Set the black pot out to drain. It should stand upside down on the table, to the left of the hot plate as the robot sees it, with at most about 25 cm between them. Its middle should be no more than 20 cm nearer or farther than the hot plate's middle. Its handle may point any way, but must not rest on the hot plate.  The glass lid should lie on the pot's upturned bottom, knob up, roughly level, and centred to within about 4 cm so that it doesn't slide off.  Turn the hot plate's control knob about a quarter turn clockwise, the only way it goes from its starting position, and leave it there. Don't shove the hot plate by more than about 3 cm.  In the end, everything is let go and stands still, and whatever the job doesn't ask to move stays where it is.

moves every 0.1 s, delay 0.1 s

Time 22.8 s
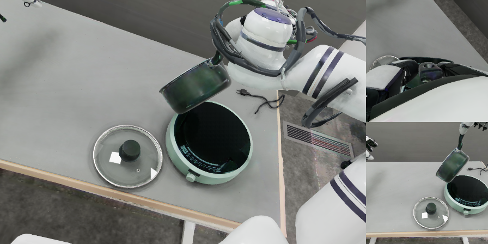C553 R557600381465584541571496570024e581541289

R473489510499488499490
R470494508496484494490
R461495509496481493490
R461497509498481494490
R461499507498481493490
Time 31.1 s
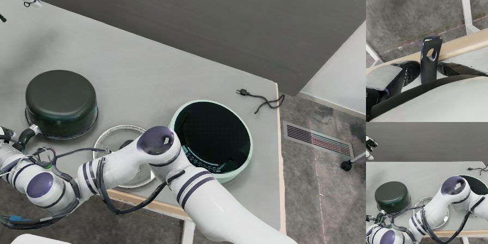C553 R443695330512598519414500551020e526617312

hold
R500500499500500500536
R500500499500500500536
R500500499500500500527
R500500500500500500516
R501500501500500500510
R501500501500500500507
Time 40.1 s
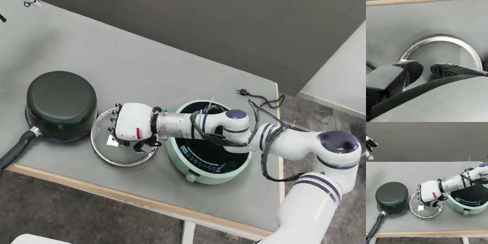C553 R519683347500600499402500522010e601595309

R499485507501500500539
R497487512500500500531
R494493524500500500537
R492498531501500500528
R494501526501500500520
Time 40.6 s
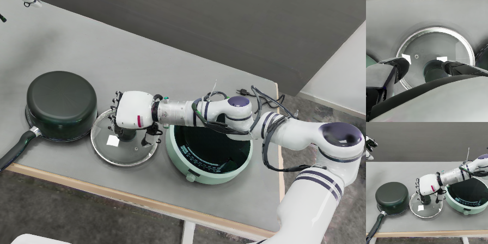C553 R517676353500600499402500522055e598591312

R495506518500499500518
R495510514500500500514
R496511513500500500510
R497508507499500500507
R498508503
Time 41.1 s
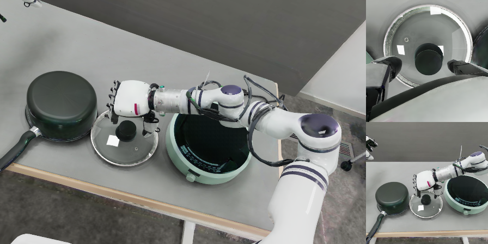C553 R515679361500600500402500522071e592594316

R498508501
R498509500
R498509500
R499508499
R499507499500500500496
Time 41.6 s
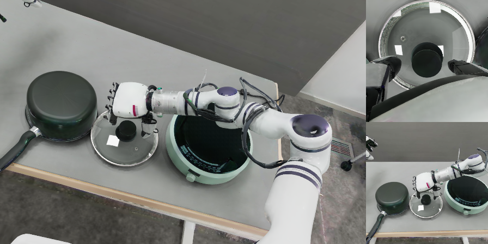C553 R515683362500600500402500522073e590597317

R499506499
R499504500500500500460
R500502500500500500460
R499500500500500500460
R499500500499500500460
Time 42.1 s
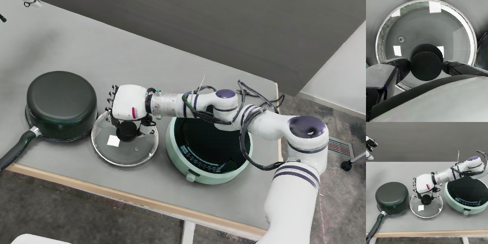C553 R515685362500600500402500522046e590598317

R499500500499500500460
R499500500500500500460
R500500499500500500460
hold
hold
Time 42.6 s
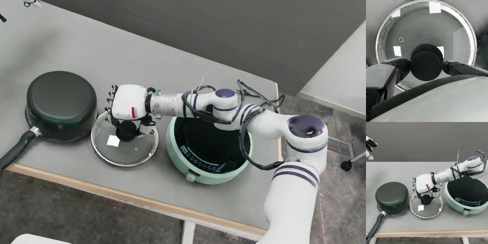C553 R515685362500600500402500522046e590598318

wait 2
R499496500
R499492500
R499480501
R499470502
R499456503502501501490
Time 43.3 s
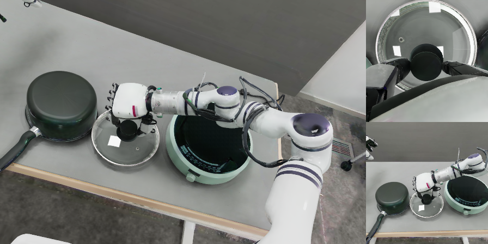C553 R515681361501600498402501522046e590594317

R499447503
R493446505502502501490
R487449507502502501490
R477463509502502500490
R468476511502502500490e475480508
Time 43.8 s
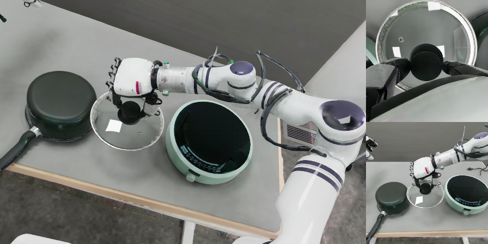C553 R513661362500600498403500526046e592581314

R473487508
R473494509501501499490
R468498511
R461500511501502500490
R473500506
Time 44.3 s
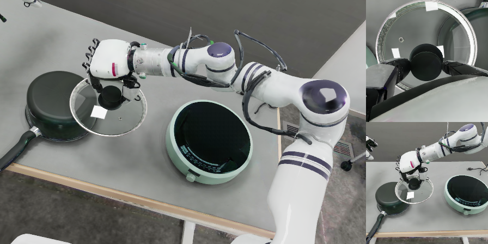C553 R500655367501600500404501529046e580575319

R473501507
R468501510500502501490
R461500511
R474500506
R477503506500501500490
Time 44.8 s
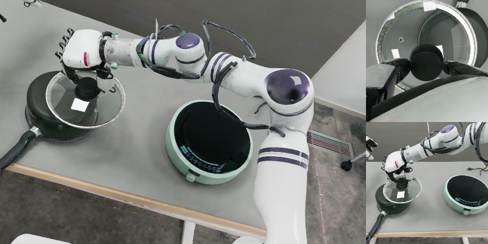C553 R484656371500600500405500531046e566577323

R475505507
R474505507
R482504505
R486505504
R488507503
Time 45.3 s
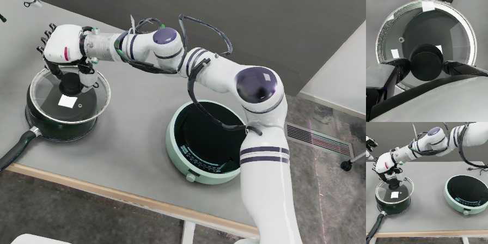C553 R474658374501600500405501532046e556581324

R489507502500501501490
R491506501
R493503502
R495503502
R496504501
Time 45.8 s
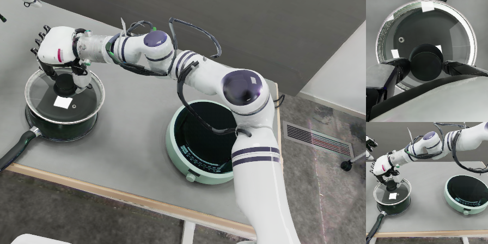C553 R471661375500600500405500533046e553584325

R496505500
R497505500
R498505499
R499503499
R500502499
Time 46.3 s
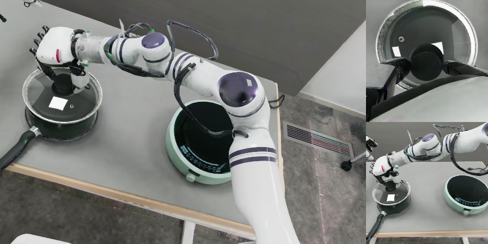C553 R470663376500600500406500533046e552586325

R499502498
R499502498
R499502498
R499502498
R499502498
R500502498
R500502498
R500501499
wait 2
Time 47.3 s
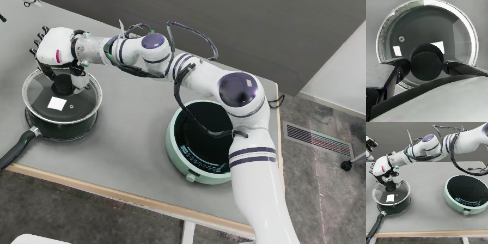C553 R470663376500600500406500533046e552586325

R499501499
R499501499500500500533
R500501499500500500533
R500501499500500500528
R500500500500500500515
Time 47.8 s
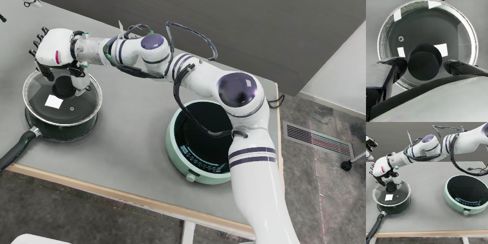C553 R469663375500600500406500533059e552586325

R500499501500500500509
R500499501500500500506
R500500501500500500505
R500500500500500500505
hold
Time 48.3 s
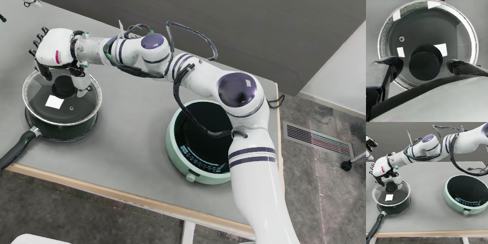C553 R469663375500600500405500533067e552586325

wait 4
R500496501
R500492501
R502485500
R503480498
R511479493
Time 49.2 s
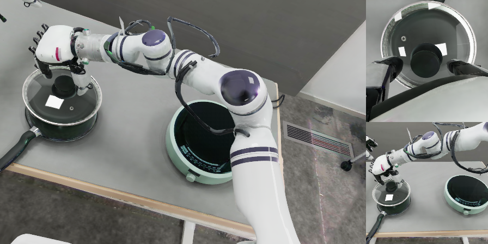C553 R470660375500600499406500533068e553583324

R519480489502499501500
R527488483502499502496
R531494481501499502500
R530498481501499502500
R529499482
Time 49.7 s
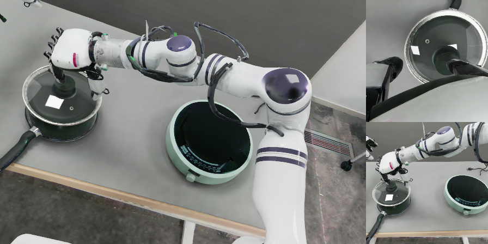C553 R481654368499600503405498530068e568577322

R530500480501499502500
R532501479501499502500
R520499487
R520499488501500502500
R526500485502498502500
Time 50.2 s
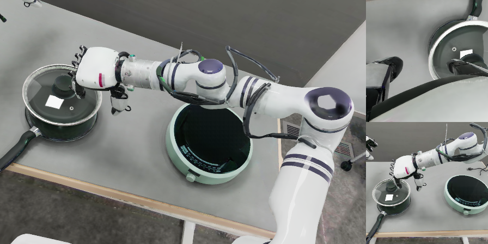C553 R494655359496600505404495528068e585578317

R532502479501499502500
R520501487
R520501487500499502493
R526500484502498502493
R532502479501499502495
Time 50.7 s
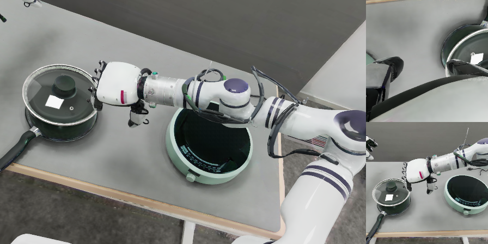C553 R505655352493599508404492525066e598581310

R519500487e517499483
R519500488501500501500e516499482
R526500483502499501500
R531501479501499502500
R519499488
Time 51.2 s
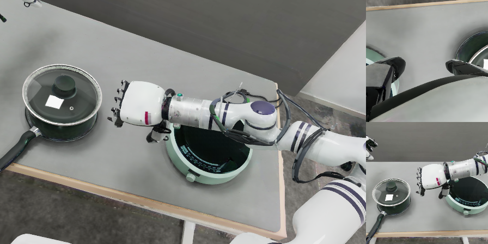C553 R518656344492599510403490523063e609582298

R519499489502500502492
R526502484503499502492
R529503481502500502494
R528506484504502501494
R527510485507504501495
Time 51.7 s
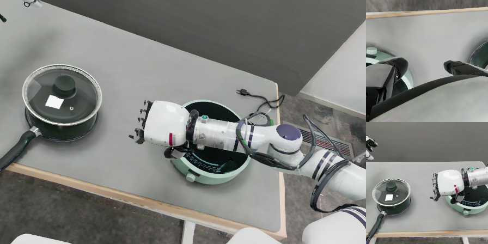C553 R531659336491599513403488522055e618588283

R520508488506504502500
R517511491507507502493
R520519492510509500493
R515518491507509500495e495533453
R515520490507509500493e489530453
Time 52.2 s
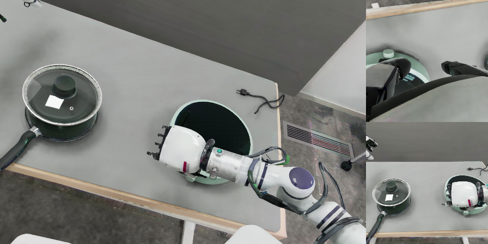C553 R542666331494596528405486527047e622603261

R518523492510510499494
R515522490506509500495
R515522490506509499494
R518523492509510497495
R514519492505508498500
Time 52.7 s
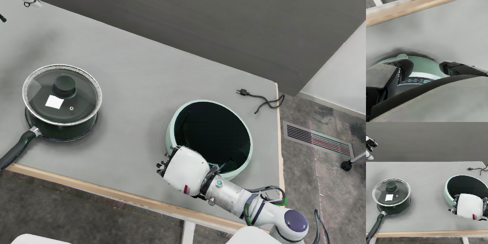C553 R551677328504589545409485538038e614616238

R511515494503507496500e484507479
R512514497504506492500
R510513496503506494500
R508509498503505492500
R507507499502505490500
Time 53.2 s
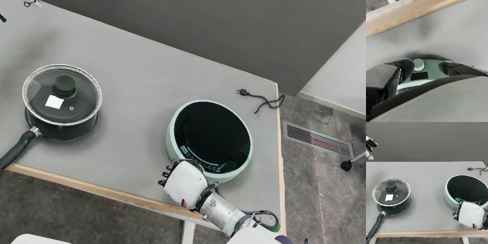C553 R557684326519584551412491546037e606621228

R505505499502504491500
R503503500501502494500
R504504500500502494500e508495507
R505504500501503492500
R504504500502503492500
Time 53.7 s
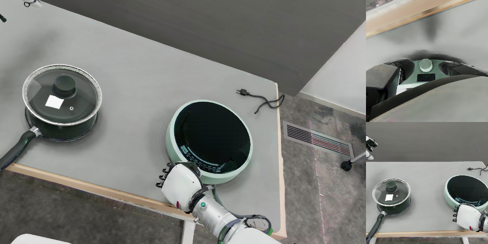C553 R560686326534579552414503552037e608619229

R502503500501502494500
R502502501501501496500
hold
hold
hold
